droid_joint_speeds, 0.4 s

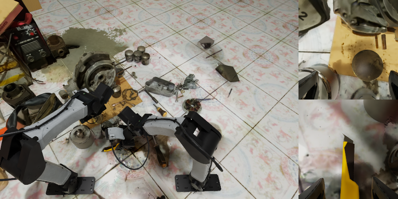R joints 53 102 58 -16 -30 -44, 174 90 61, -14 63 -76, 97 25 2, 53. L joints -29 85 65 -57 -35 -65, 303 220 154, 44 41 -80, 65 -76 -4, 78. Camera -132 -38 875, 57 -3 -82, -2 -100 2

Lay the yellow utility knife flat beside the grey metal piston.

[0.09, 0.26, -0.06, 0.31, 0.04, 0.08, 0.49, 0.23, -0.51, -0.07, -0.31, 0.35, 0.65, 0.21]
